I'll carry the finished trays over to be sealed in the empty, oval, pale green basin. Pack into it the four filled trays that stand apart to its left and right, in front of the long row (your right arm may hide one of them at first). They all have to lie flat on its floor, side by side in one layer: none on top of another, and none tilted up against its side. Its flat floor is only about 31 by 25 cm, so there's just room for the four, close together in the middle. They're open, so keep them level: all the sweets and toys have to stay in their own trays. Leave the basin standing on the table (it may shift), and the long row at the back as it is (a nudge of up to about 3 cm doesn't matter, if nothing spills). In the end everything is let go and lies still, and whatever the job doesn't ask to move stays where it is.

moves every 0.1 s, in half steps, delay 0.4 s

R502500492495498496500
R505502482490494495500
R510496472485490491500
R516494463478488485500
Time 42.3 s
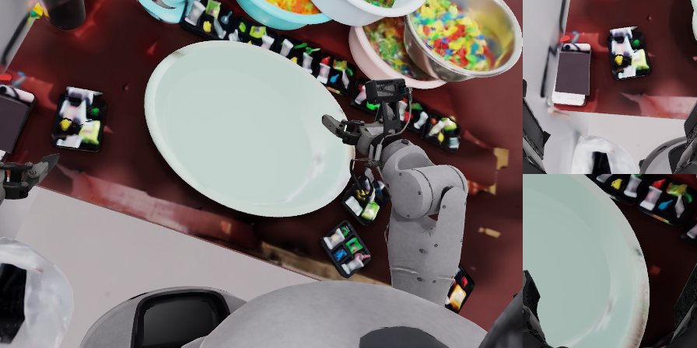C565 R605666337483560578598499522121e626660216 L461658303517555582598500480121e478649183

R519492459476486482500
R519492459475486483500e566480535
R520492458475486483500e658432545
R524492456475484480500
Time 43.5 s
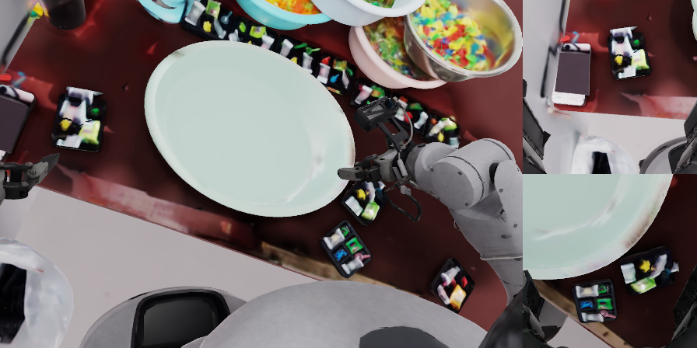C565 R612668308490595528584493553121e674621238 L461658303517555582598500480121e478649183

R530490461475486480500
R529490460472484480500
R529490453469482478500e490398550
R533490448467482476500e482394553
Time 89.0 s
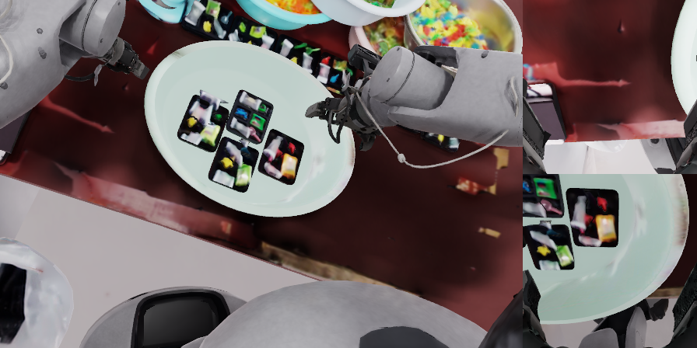C565 R596665327505599516595500469120e633547277 L490671349512594532594500467120e442606261

hold
hold
hold
hold
hold
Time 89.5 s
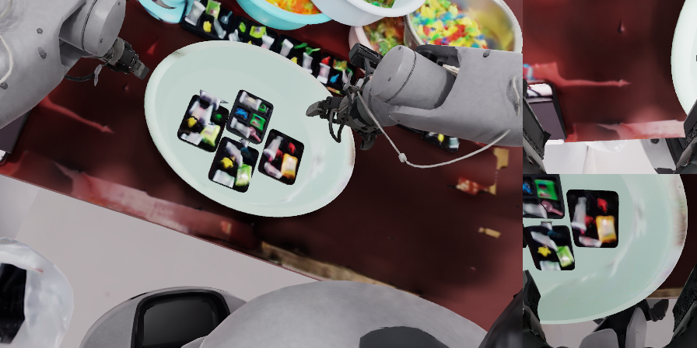C565 R596665327505598517595500469120e633547277 L490671349512594532594500467120e442606261

hold
hold
hold
hold
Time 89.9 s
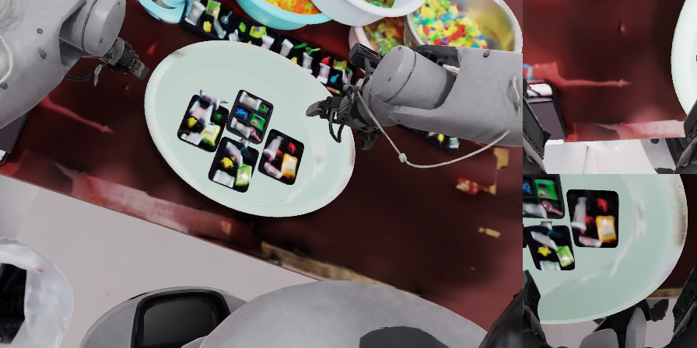C565 R596665327505598517595500469120e633547277 L490671349512594532594500467120e442606261

hold
hold
hold
hold
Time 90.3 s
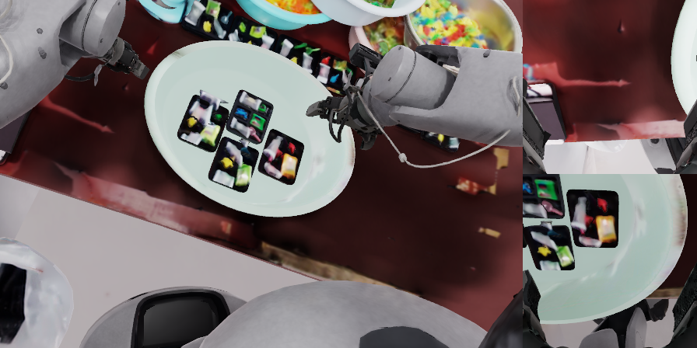C565 R596665327505598517595500469120e633547277 L490671349512594532594500467120e442606261

done
